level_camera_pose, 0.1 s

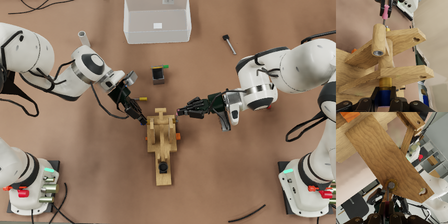R 38 972 452, -97 20 -16, 2 -57 -82, 9. L -105 993 424, 63 50 -59, 0 -76 -65, 20. Camera 1154, -1 91 42, 100 1 0
R510743363403520484502443418009 L474748356563550441500424435020

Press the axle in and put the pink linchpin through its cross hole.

R510742363403519484502443418000 L473748356562553442501425434000
